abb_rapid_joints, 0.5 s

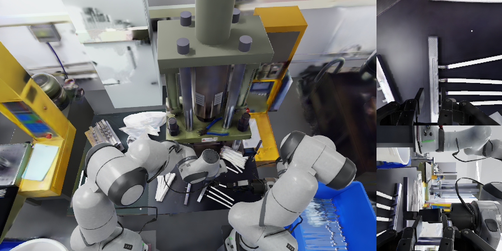R joints -41 29 -5 -150 50 87 89, 238 -232 187, 7 100 0, 1 0 100, 36. L joints -15 20 -37 -137 25 151 -41, 285 -123 116, 0 0 -100, -53 -85 0, 30. Camera -101 -28 1327, 53 -1 -85, -6 -100 -2
T_ROB_R: MoveAbsJ [-40.6,28.7,-5.1,-150.1,49.6,87.4,88.8], vmax, fine, tool0;
T_ROB_R: g_MoveTo 36.2;
T_ROB_L: MoveAbsJ [-14.7,20.0,-37.4,-137.3,25.1,150.8,-41.1], vmax, fine, tool0;
T_ROB_L: g_MoveTo 30.4;

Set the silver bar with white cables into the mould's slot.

T_ROB_R: MoveAbsJ [-40.6,28.6,-5.1,-150.1,49.6,87.5,88.9], vmax, fine, tool0;
T_ROB_R: g_MoveTo 36.0;
T_ROB_L: MoveAbsJ [-19.5,25.4,-31.4,-136.2,31.4,154.7,-46.2], vmax, fine, tool0;
T_ROB_L: g_MoveTo 30.7;
